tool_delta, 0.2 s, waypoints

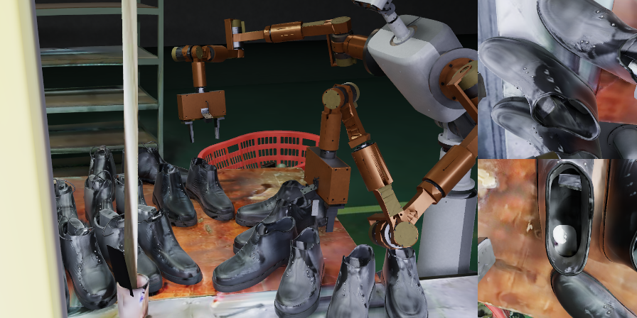R -116 625 2020, 8 98 -16, -89 -1 -46, 84. L 192 604 1316, -5 100 -1, -25 0 97, 84. Camera 847, 0 33 94, 100 0 0

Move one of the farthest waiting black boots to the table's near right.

R458494463500499501500 L500500500
